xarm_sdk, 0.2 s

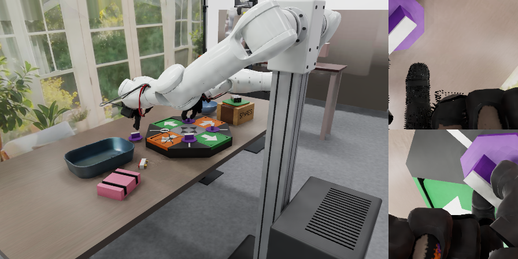R 504 -97 62, 0 0 -100, -78 -63 0, 10, tips 0 -145 189, 7 -148 180, 0 -131 118, 8 -123 102, 20 -127 101. L 622 134 64, -11 6 -99, 87 -48 -12, 28, tips -31 142 190, -14 168 184, -19 132 96, -3 134 89, 8 132 78. Camera -325 938 550, 56 -73 -38, -79 -61 0
right.set_servo_cartesian([503.9, -97.3, 62.5, 180.0, -0.2, -50.9])
right.set_gripper_position(92)
right.move_thumb(0.3, -144.9, 189.4)
right.move_index(6.7, -147.6, 180.2)
right.move_middle(0.3, -131.3, 118.4)
right.move_ring(8.4, -123.1, 102.4)
right.move_little(20.2, -126.9, 100.9)
left.set_servo_cartesian([622.4, 134.1, 63.7, -172.8, -0.1, 60.9])
left.set_gripper_position(262)
left.move_thumb(-30.6, 142.0, 189.7)
left.move_index(-14.4, 168.2, 184.2)
left.move_middle(-18.5, 132.3, 96.2)
left.move_ring(-3.4, 133.8, 88.8)
left.move_little(8.5, 132.0, 77.6)

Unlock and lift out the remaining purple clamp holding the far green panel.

right.set_servo_cartesian([503.9, -97.3, 62.6, 180.0, -0.2, -50.9])
right.set_gripper_position(0)
right.move_thumb(0.0, -144.4, 189.7)
right.move_index(6.6, -147.8, 180.5)
left.set_servo_cartesian([622.3, 133.8, 63.5, -172.9, -0.1, 60.9])
left.set_gripper_position(282)
left.move_thumb(-30.1, 142.2, 189.6)
left.move_index(-14.2, 167.8, 184.0)
